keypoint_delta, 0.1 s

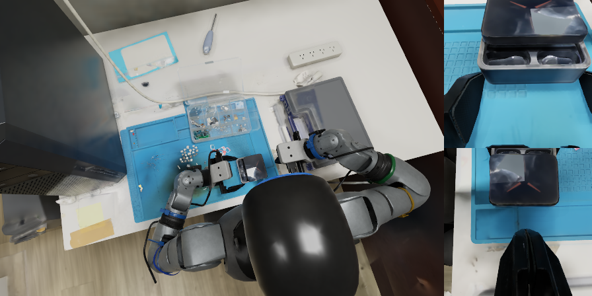R 162 648 104, -58 80 -14, -22 1 98, 0. L 49 701 79, 88 43 20, 23 -2 -97, 76. Camera 709, 0 98 21, 100 0 0

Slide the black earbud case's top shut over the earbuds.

R500500500500500500500500500 L500500500495500521505499479
